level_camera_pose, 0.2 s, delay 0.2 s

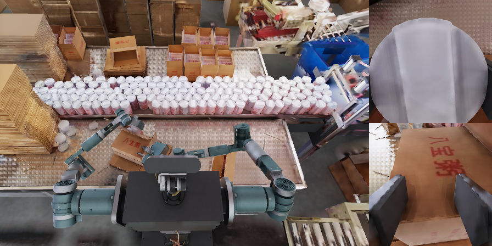R -228 1149 538, -80 41 44, 48 0 88, 40. L -289 1192 731, 12 96 26, 92 -1 -39, 62. Camera 1314, 2 84 54, 100 -2 0
R443787385420541544548500588040 L428798433512596526592499461062

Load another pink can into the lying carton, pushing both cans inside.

R443788385421543544549500587040 L424798428512596526592499461021
